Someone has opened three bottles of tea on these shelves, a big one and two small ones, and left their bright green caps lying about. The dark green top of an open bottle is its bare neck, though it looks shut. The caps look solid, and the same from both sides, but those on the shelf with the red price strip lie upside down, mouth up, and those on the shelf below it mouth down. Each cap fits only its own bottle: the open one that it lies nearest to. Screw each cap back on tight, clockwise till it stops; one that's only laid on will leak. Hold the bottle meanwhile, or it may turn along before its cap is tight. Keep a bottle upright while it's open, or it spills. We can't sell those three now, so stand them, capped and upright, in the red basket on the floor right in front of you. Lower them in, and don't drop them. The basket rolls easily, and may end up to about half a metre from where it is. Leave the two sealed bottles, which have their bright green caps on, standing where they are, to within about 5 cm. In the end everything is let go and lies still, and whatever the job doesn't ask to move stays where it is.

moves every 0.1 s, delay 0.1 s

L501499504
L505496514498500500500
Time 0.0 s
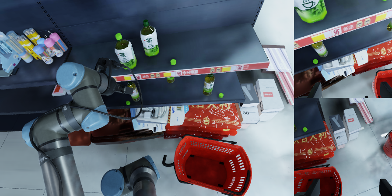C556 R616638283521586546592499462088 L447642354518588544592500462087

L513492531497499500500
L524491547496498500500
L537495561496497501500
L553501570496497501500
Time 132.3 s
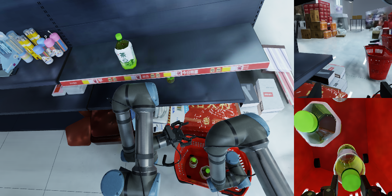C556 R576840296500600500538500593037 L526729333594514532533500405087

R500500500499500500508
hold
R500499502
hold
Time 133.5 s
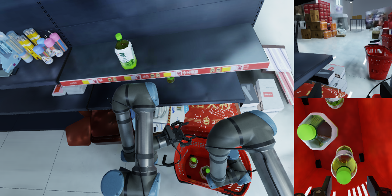C556 R574828300500600500544500590057 L526729333594514532533500405087

R490424507500513500500
R492421500500514500500
R494421492500514500500
R496425485501514500500
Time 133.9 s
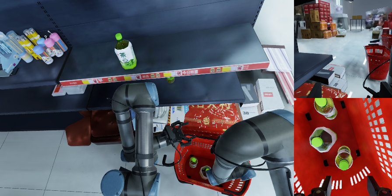C556 R571800302500600500558500581057 L526729333594514532533500405087

R498432479501514500500
R500441476500513500500
R501450475499512501500
R502461476500509501500
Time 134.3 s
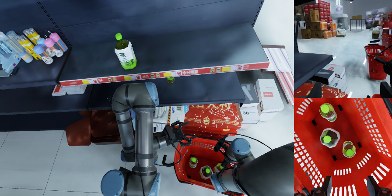C556 R571776295500600500572500570057 L526729333594514532533500405087

R502473480500507500500
R502484487500504500500
R500493494
R500499497
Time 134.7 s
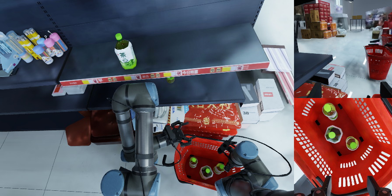C556 R571766289500600500577500564057 L526729333594514532533500405087

R500501498
hold
hold
hold
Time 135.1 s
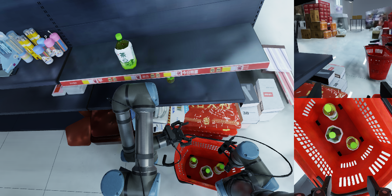C556 R571766289500600500577500563057 L526729333594514532533500405087

hold
hold
hold
hold
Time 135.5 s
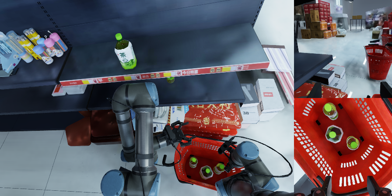C556 R571766288500600500577500563057 L526729333594514532533500405087

hold
hold
hold
hold
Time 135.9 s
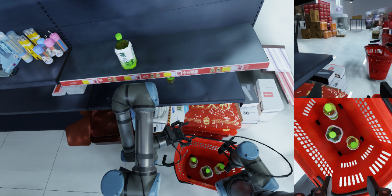C556 R571766288500600500577500563057 L526729333594514532533500405087

done
